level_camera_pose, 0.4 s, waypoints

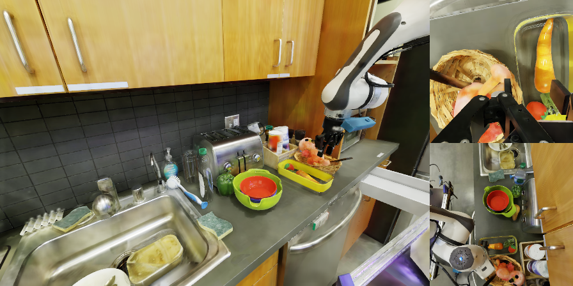R 458 330 689, -5 99 11, -93 -1 -38, 48. Camera 630, -2 35 94, 100 6 0
R614583422495599511407499462048

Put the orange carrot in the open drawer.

R602586419502600504413504451048
